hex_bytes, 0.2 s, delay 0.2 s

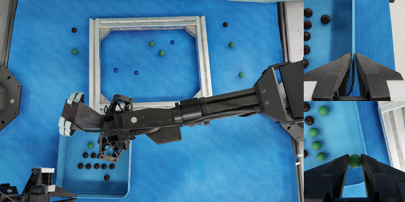R -84 694 76, -25 97 6, 22 0 97, 14. L -184 730 -96, 73 68 -1, -2 0 -100, 3. Camera 791, 3 98 21, 100 -3 0

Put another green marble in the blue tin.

8417749007FD8007F3FFF800800800800800800FFF
